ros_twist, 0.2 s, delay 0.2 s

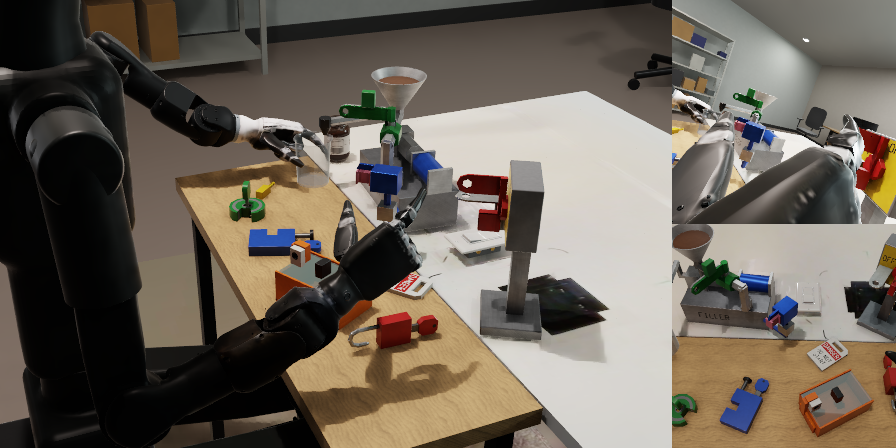R 403 -187 222, 53 78 32, 70 -62 35, 97, tips 18 62 173, 19 170 183, 6 91 124, -9 97 116, -31 110 118. L 513 319 56, 40 -82 -42, 90 44 -1, 68, tips -14 81 165, -13 164 170, -3 111 116, 11 112 111, 34 113 109. Camera -107 -1126 768, 37 79 -48, 91 -42 0

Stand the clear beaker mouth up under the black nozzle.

right_twist: {linear: {x: 0.000, y: 0.000, z: 0.000}, angular: {x: 0.00, y: 0.00, z: 0.00}}
right_gripper: {position: 0.097}
right_thumb: {thumb_x: 0.000, thumb_y: 0.000, thumb_z: 0.000}
right_index: {index_x: 0.000, index_y: 0.000, index_z: 0.000}
right_middle: {middle_x: 0.000, middle_y: 0.000, middle_z: 0.000}
right_ring: {ring_x: 0.000, ring_y: 0.000, ring_z: 0.000}
right_little: {little_x: 0.000, little_y: 0.000, little_z: 0.000}
left_twist: {linear: {x: 0.019, y: -0.039, z: 0.009}, angular: {x: 0.00, y: -0.02, z: 0.00}}
left_gripper: {position: 0.022}
left_thumb: {thumb_x: 0.000, thumb_y: 0.000, thumb_z: 0.000}
left_index: {index_x: 0.000, index_y: 0.000, index_z: 0.000}
left_middle: {middle_x: 0.000, middle_y: 0.000, middle_z: 0.000}
left_ring: {ring_x: 0.000, ring_y: 0.000, ring_z: 0.000}
left_little: {little_x: 0.000, little_y: 0.000, little_z: 0.000}
